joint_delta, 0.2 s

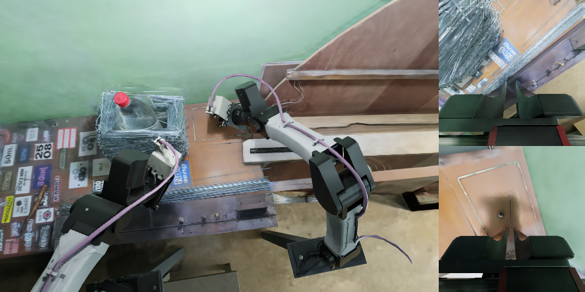R joints 20 126 86 -13 -20 -43, 483 -99 22, 42 52 -75, 89 -41 21, 14. L joints -30 79 66 -47 7 13, 264 143 158, 36 -35 -86, -70 -71 0, 23. Camera 149 -2 814, 30 -5 -95, -18 -98 0

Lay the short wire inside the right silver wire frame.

R499486516469496495501 L500500500500500500501
